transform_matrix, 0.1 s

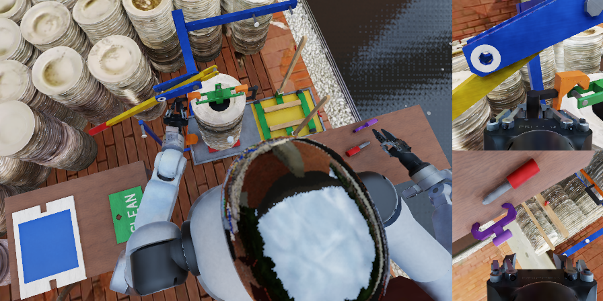R 163 -557 604, 92 14 -36, 7 86 51, 61. L 506 124 552, 90 -23 -38, -31 -94 -17, 21. Camera 50 58 1474, 22 -6 -97, -28 -96 0
right matrix: -0.377 0.067 0.924 0.163 0.493 0.859 0.139 -0.557 -0.784 0.508 -0.357 0.604; gripper: 0.061
left matrix: 0.319 -0.309 0.896 0.506 -0.268 -0.936 -0.227 0.124 0.909 -0.168 -0.381 0.552; gripper: 0.021

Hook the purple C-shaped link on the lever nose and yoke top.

right matrix: -0.396 0.028 0.918 0.160 0.383 0.913 0.138 -0.569 -0.835 0.406 -0.372 0.594; gripper: 0.062
left matrix: 0.319 -0.309 0.896 0.506 -0.268 -0.936 -0.228 0.124 0.909 -0.168 -0.381 0.552; gripper: 0.000
